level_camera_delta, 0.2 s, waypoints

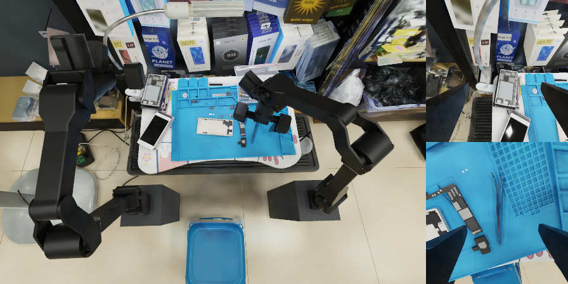R 158 731 298, 1 100 -3, 95 -2 -32, 86. L -271 505 372, -2 66 75, 100 -1 3, 85. Camera 788, -1 95 31, 100 1 0

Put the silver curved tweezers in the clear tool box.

R498508500501500500455 L500500500500500500500
